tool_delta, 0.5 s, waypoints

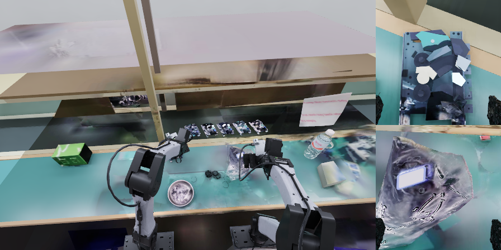R 314 721 443, -2 79 61, 100 -3 6, 93. L -100 793 550, -24 82 52, 91 0 42, 93. Camera 854, -2 72 69, 100 3 0

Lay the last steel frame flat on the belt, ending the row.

R497500500500499500501 L478504522499499500501
